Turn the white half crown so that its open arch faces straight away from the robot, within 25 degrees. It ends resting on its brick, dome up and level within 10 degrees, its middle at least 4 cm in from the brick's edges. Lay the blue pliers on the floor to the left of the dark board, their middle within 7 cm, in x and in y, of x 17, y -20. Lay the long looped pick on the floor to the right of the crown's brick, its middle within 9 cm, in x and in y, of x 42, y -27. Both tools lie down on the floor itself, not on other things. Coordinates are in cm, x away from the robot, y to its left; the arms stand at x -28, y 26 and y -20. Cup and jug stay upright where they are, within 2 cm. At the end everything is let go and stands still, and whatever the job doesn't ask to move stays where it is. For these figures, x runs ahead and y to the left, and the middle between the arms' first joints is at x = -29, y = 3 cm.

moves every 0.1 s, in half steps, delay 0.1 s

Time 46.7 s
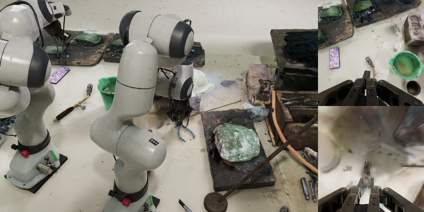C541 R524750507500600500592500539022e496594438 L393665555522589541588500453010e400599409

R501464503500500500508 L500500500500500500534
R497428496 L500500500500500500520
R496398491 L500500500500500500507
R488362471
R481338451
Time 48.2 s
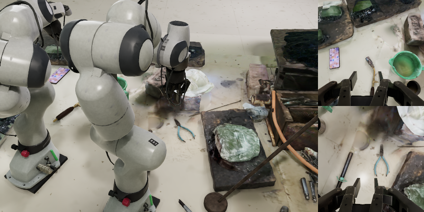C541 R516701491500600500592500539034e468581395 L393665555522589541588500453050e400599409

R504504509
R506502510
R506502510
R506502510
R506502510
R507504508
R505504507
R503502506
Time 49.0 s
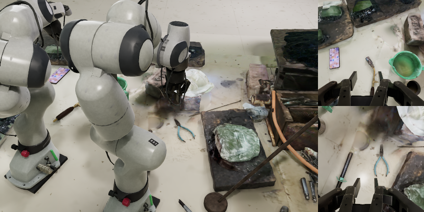C541 R516701492500600500592500539034e469581395 L393665555522589541588500453050e400599409

R502500505
R500498504
hold
hold
hold
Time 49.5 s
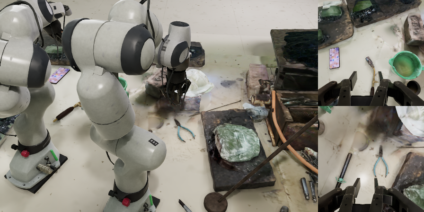C541 R516701492500600501592500539034e469581396 L393665555522589541588500453050e400599409

hold
hold
hold
hold
hold
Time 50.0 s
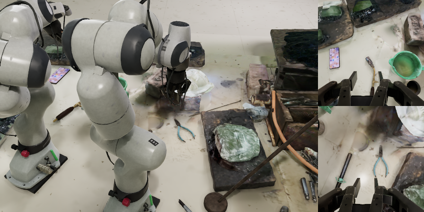C541 R516701493500600501592500539034e469581396 L393665555522589541588500453050e400599409

hold
hold
hold
hold
hold
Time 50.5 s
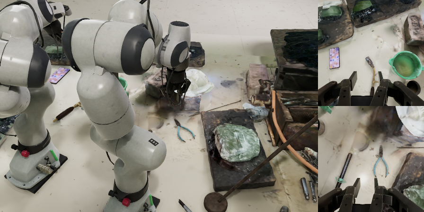C541 R516701493500600500592500539033e469581396 L393665555522589541588500453050e400599409

hold
hold
hold
hold
hold
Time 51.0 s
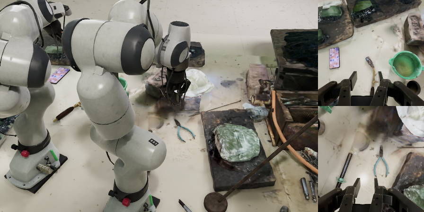C541 R516701492500600500592500539033e469581396 L393665555522589541588500453050e400599409

done
